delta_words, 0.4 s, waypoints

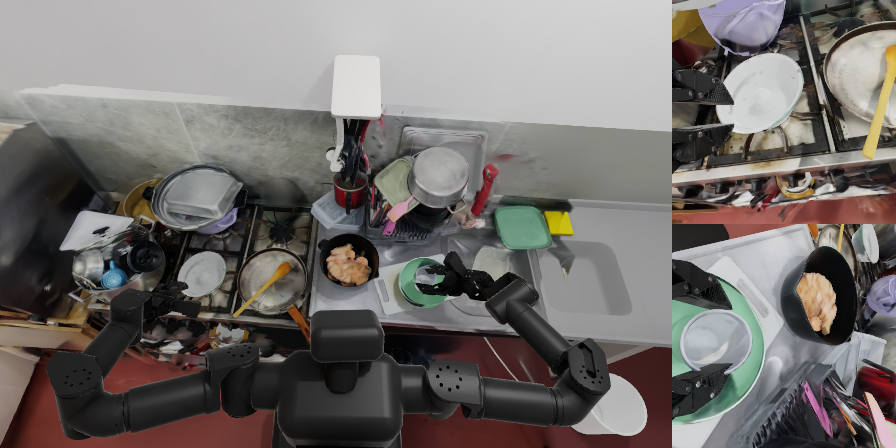R 313 1209 560, -58 70 42, 58 -1 82, 64. L -517 1231 513, 1 85 52, -23 51 -83, 24. Camera 1321, 1 84 54, 100 -1 0

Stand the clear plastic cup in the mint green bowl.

R down 18 away 1 tipaway 0 open 30 L right 0 tipaway 0 open 1
